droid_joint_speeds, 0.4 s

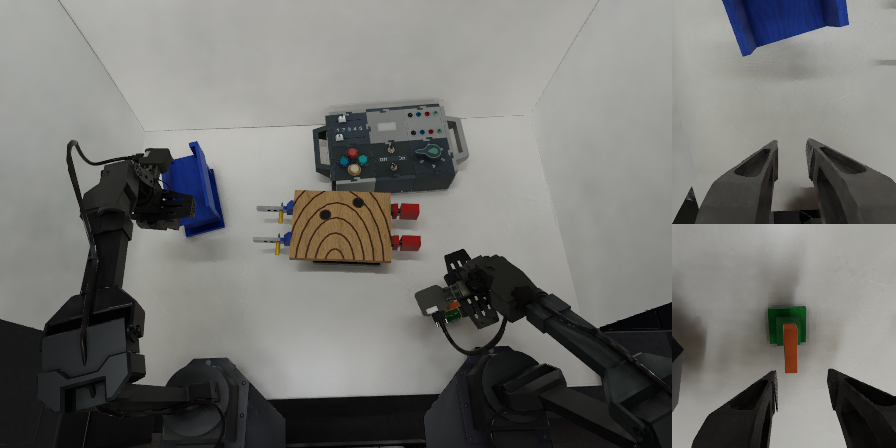R joints 21 -20 59 -2 49 -84, 179 -229 133, 2 1 -100, 95 31 2, 35. L joints 11 -1 21 -1 70 16, 329 363 216, 0 0 -100, -8 -100 0, 18. Camera -20 32 1017, 39 -1 -92, -4 -100 -1

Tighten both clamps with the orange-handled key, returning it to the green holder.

[-0.04, -0.01, 0.05, -0.01, -0.04, -0.13, 0.47, 0.00, 0.00, 0.00, 0.00, 0.00, 0.00, 0.73]
